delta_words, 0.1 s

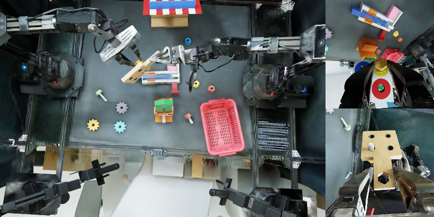R -29 769 311, -95 27 -13, -23 -94 -23, 38. L -98 802 320, 47 86 -17, 77 -30 56, 24. Camera 1048, 0 98 18, 100 0 0

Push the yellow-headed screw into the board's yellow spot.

R right 0 close 17 L right 8 up 1 near 9 cw 1 close 12
